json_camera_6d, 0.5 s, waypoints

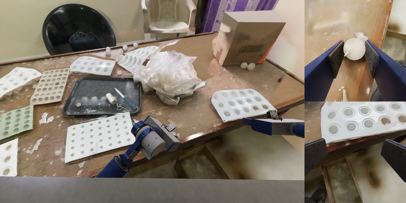R 463 87 648, -1 -2 100, 100 -1 1, 86. L 96 162 699, 45 26 86, 63 59 -51, 34. Base. Camera 657, 0 -65 -76
{"right": {"position": [0.463, 0.087, 0.648], "rotation": [-0.007, -1.000, -0.018, 1.000, -0.007, 0.009], "gripper": 0.086}, "left": {"position": [0.096, 0.162, 0.699], "rotation": [0.637, -0.764, -0.099, 0.629, 0.590, -0.507], "gripper": 0.034}, "base": [0.000, 0.000, 0.000]}

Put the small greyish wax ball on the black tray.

{"right": {"position": [0.463, 0.087, 0.648], "rotation": [-0.006, -1.000, -0.017, 1.000, -0.007, 0.009], "gripper": 0.086}, "left": {"position": [0.082, 0.137, 0.675], "rotation": [0.638, -0.764, -0.097, 0.627, 0.588, -0.511], "gripper": 0.023}, "base": [0.000, 0.000, 0.000]}
